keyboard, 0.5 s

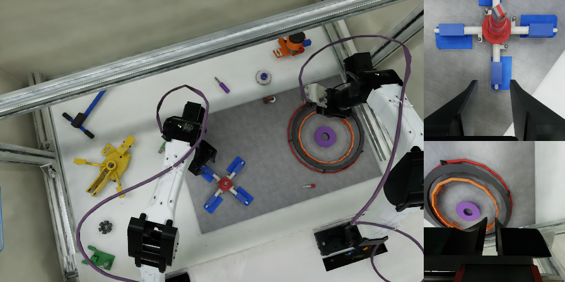R 372 890 266, -30 96 1, 7 1 100, 18. L -19 885 95, 11 99 -11, -65 -2 -76, 43. Camera 956, 0 98 19, 100 0 0

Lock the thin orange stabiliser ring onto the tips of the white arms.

R> d13 f3 w7 e2 l1 x1 L> x1
